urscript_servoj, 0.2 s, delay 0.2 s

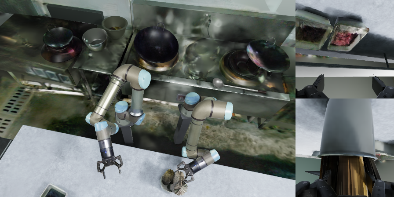R joints -108 -51 111 -214 -141 20, -601 -37 180, -30 91 -28, -95 -32 -3, 65. L joints 232 -102 124 -167 -50 -21, -581 373 399, -88 -13 -46, 11 -99 7, 87. Camera -848 204 1561, 56 -8 -83, -14 -99 0
servoj([-1.8792, -0.8892, 1.9398, -3.7359, -2.4694, 0.3558]) # right
rq_move(66) # right
servoj([4.0466, -1.7743, 2.1699, -2.9062, -0.8796, -0.3589]) # left
rq_move(2) # left

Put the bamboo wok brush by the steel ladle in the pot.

servoj([-1.7364, -1.0344, 2.0278, -3.5809, -2.5940, 0.4767]) # right
rq_move(68) # right
rq_move(1) # left
